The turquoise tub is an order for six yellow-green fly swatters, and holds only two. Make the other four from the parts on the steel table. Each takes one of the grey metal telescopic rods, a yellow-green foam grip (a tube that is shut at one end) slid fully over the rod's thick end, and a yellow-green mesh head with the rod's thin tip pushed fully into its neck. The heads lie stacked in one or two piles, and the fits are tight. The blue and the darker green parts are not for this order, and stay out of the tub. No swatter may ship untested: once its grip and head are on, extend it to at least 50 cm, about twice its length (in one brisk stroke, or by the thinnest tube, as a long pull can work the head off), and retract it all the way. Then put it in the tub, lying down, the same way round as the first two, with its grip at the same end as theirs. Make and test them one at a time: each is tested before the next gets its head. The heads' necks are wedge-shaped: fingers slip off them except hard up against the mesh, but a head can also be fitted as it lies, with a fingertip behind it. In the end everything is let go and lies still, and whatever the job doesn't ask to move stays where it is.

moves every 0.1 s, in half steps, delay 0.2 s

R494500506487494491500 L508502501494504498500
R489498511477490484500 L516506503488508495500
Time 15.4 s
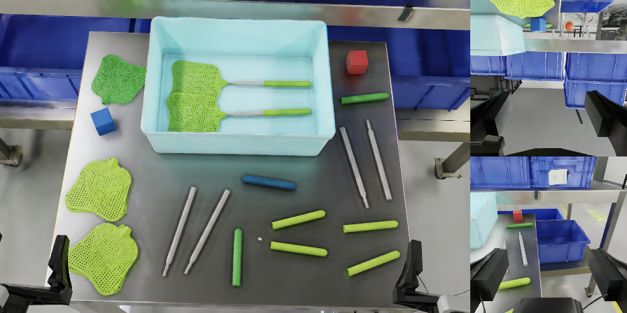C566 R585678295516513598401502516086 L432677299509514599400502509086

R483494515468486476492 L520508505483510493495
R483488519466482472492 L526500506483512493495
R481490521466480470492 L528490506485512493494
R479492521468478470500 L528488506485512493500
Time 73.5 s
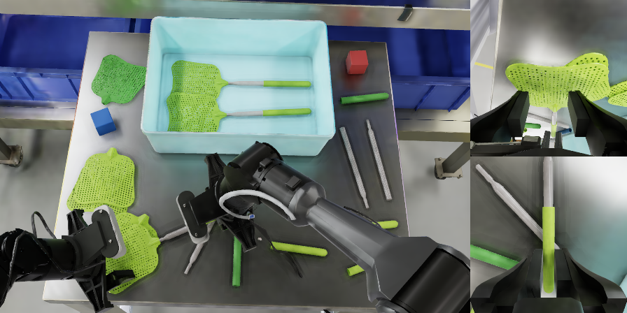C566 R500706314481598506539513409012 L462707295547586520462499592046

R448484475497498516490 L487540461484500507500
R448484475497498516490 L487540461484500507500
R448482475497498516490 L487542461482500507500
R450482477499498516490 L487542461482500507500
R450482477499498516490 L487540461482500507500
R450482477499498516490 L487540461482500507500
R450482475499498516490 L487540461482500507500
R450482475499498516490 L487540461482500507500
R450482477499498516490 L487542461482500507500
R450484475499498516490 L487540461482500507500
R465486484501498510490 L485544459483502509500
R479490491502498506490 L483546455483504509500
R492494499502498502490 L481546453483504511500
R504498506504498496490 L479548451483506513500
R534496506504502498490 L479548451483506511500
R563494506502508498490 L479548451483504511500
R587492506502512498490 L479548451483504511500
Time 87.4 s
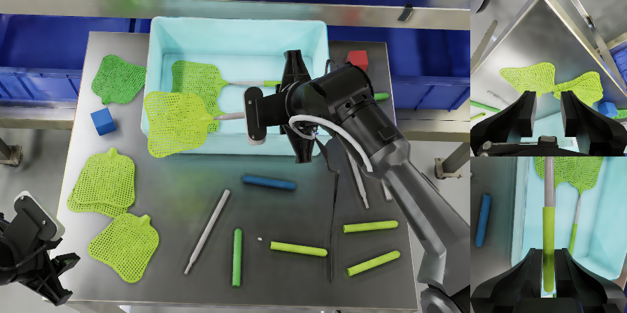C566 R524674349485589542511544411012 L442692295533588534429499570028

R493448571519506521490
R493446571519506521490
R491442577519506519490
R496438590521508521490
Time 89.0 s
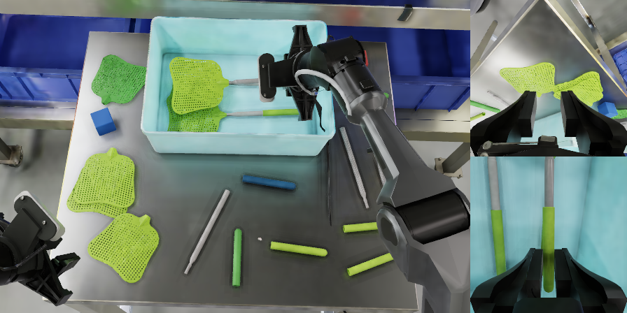C566 R531698378483588545507546412012 L442692295533588534429499570028

R476442528525508520490
R476442528525508520490
R476442528523506518490
R476442526523506518490
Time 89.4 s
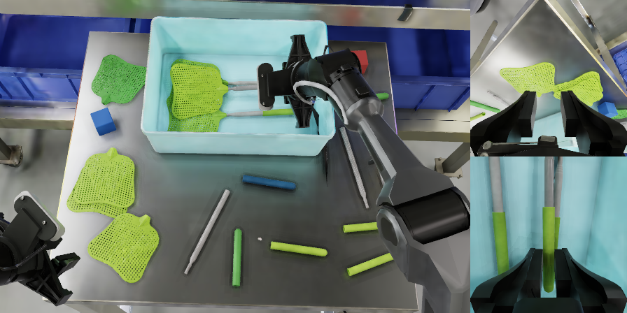C566 R531703378483587546507547412012 L442692295533588534429499570028

R478442526521506519490
R478444526521506519490
R478446528521506517490
R478442528521508517490
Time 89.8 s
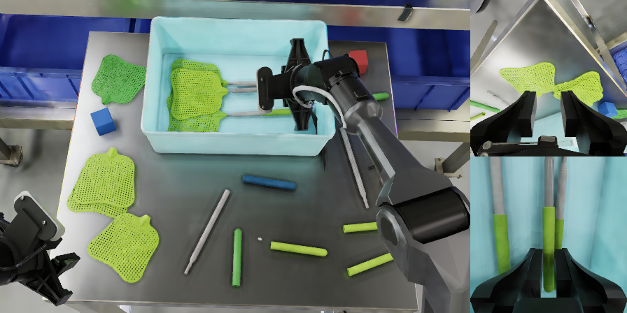C566 R531705378482587546506548412012 L442692295533588534429499570028

R478440526521508517490
R480438523521508517490
R478438524519508517490
R477438522519506517490
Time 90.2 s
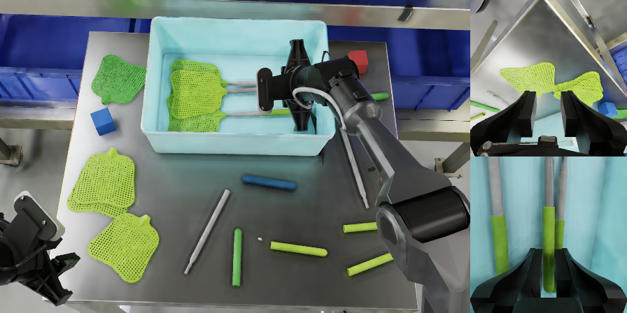C566 R530706379482586547506549413012 L442692295533588534429499570028

R479436521519506517490
R481440519517506515490
R483446517515506511490
R487458513513504509490
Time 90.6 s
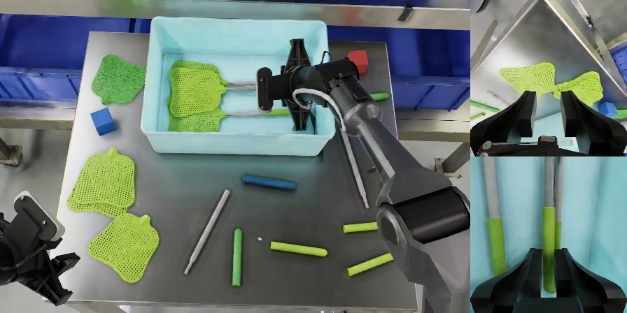C566 R530705379480585549504551414012 L442692295533588534429499570028

R491474509508502505490
R494486506
hold
hold
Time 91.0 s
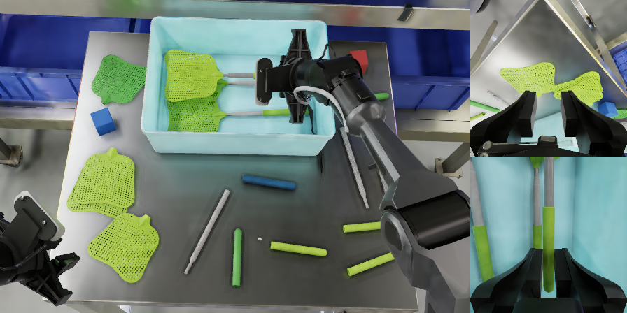C566 R528699381478581555500556417012 L442692295533588534429499570028

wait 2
R500510502
R500518502
R500524500
R500526498
R500528498
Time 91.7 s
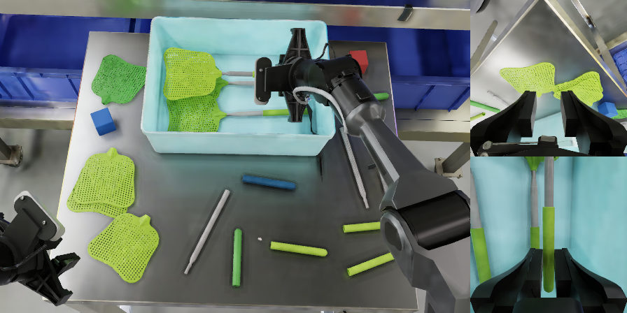C566 R528699382477580556500557418012 L442692295533588534429499570028

R500530498
R500532498
R500536498
R502530498
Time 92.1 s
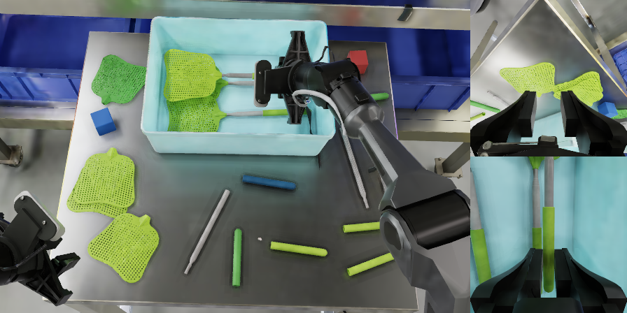C566 R528701382477580556499557418012 L442692295533588534429499570028

R502524496
R502518496
R502514498
R502514498
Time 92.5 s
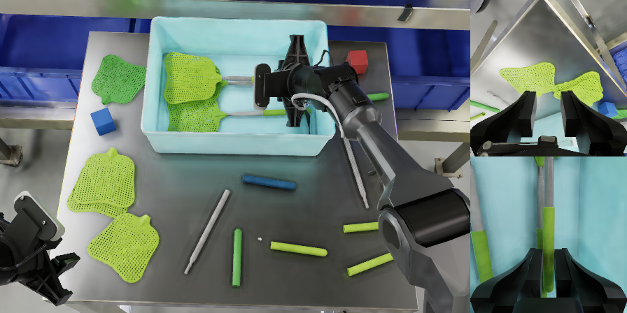C566 R528703382477580556499557418012 L442692295533588534429499570028

R502514498
R502512498
R500510498
R500506498
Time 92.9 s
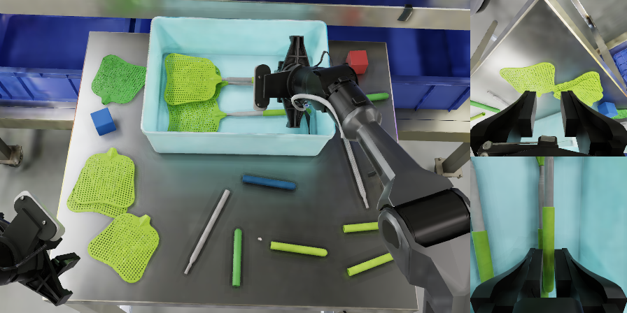C566 R528704382477580555499557418012 L442692295533588534429499570028

hold
hold
hold
R500500500500498498514
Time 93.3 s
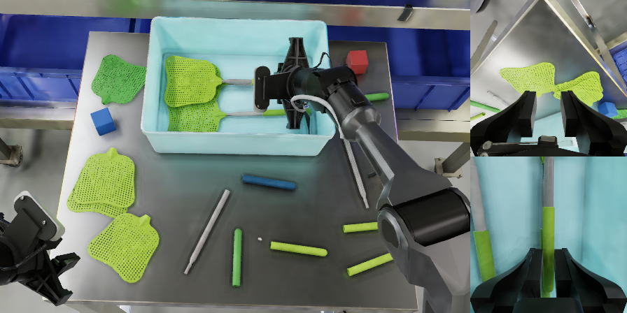C566 R528705382478580555500557418012 L442692295533588534429499570028

R500500500500498500511
R500500500500500500508
hold
hold
